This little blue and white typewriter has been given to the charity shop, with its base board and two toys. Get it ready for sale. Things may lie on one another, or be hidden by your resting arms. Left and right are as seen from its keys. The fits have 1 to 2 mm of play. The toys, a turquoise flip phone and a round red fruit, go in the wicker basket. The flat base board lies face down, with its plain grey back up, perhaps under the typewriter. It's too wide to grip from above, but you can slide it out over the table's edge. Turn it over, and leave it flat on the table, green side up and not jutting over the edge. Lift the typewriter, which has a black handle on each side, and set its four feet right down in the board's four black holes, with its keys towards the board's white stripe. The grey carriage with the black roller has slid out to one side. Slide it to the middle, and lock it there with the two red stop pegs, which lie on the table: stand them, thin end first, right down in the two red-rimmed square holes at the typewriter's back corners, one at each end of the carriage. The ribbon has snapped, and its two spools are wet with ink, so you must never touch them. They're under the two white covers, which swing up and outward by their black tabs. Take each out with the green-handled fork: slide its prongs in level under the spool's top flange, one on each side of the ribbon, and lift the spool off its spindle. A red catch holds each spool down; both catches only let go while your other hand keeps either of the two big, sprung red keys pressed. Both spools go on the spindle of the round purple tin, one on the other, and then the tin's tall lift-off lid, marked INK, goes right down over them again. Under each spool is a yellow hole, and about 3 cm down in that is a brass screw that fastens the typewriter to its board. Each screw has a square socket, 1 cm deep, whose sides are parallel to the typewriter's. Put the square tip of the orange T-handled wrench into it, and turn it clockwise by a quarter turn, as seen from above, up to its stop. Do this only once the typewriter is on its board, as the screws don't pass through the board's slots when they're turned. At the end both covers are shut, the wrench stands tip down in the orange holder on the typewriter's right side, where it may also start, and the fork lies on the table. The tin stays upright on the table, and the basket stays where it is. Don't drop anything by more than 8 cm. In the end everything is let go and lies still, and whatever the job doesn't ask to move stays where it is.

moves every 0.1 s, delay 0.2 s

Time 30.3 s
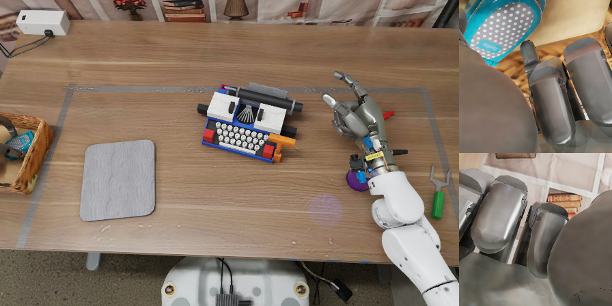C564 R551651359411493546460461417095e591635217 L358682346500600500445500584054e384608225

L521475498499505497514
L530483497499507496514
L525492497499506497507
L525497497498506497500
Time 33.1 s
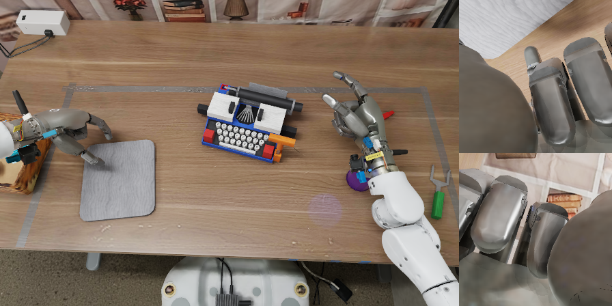C564 R551651359411493546460461417095e591635217 L418680339526594477498524597068e388611232

L505505500
L503502501
L502501501
hold
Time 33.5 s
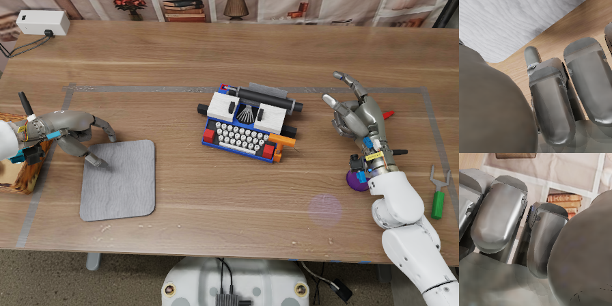C564 R551651359411493546460461417095e591635217 L419682338526593476500525597068e390611234

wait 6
L501506509501500499500
L501512517
L502514515
L502512511
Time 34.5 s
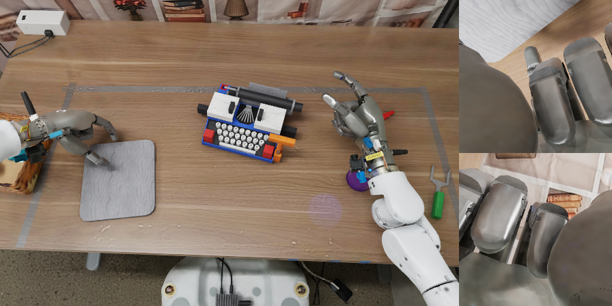C564 R551651359411493546460461417095e591635217 L420685342526594477501524597068e392612237

L501513505
L500513501
L500508500
L500502500
